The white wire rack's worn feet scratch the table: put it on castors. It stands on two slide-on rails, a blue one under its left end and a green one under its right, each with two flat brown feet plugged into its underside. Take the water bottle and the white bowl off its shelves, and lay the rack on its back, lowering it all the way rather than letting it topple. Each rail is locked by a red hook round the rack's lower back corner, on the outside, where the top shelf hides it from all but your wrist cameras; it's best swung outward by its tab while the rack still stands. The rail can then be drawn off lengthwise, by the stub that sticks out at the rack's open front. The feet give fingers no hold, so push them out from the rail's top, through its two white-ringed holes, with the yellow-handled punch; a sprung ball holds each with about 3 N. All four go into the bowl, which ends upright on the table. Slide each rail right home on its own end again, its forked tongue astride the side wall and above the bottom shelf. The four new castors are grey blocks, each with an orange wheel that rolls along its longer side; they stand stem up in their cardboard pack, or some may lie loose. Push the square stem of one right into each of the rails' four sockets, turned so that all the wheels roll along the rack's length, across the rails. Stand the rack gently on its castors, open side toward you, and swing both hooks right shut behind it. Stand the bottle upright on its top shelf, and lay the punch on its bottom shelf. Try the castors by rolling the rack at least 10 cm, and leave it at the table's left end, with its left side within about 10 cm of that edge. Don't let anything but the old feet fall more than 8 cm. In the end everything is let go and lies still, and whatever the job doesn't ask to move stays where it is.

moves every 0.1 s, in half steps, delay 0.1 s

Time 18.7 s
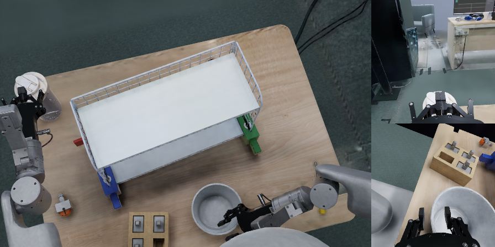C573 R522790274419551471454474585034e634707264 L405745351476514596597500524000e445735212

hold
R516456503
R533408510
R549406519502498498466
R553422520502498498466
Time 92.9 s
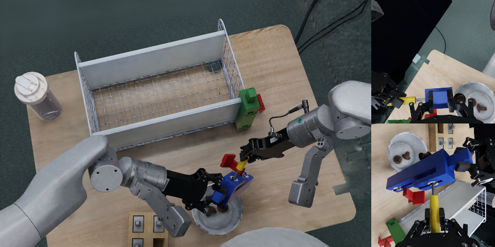C573 R531745308442580488419442502015e637664282 L518744289586549488458556428022e409687245

R498504489
R511484518
R525466543
R535452565
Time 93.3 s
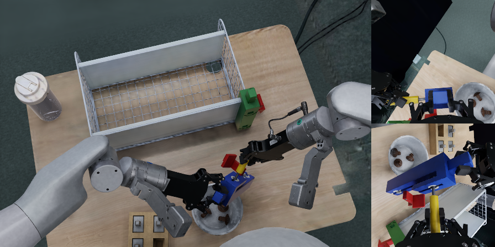C573 R532744309442580486419442502015e637664283 L519744289587548487458556428022e409687245

R536448570
R522466545
R507488520
R502498500
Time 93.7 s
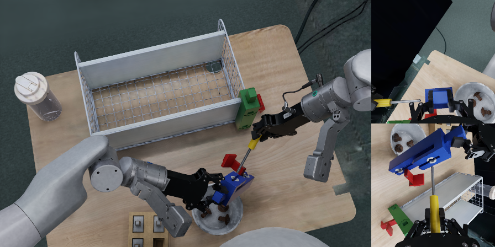C573 R537736319442580487419442502015e638662281 L519744289587549488458556428022e408687245

hold
L484470487
L469440472
L463424467
L463426467
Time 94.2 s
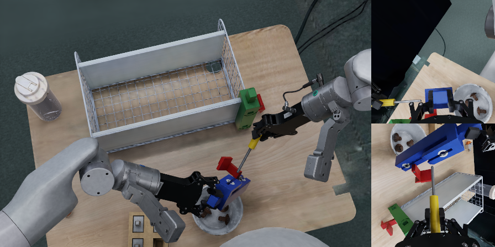C573 R537736319442580487419442502015e638662281 L515737285586549487458555428022e405683240

L463424467
L463424467
L477456482
L492486497
